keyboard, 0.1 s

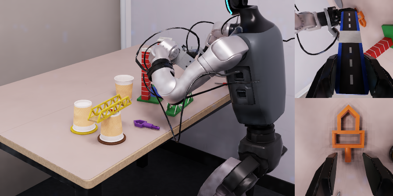R 212 539 1607, -36 93 5, 15 0 99, 37. L 116 408 1421, 30 41 86, -59 79 -17, 36. Camera 564, 0 37 93, 100 -1 0

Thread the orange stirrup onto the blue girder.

R> f1 x4 L> x12
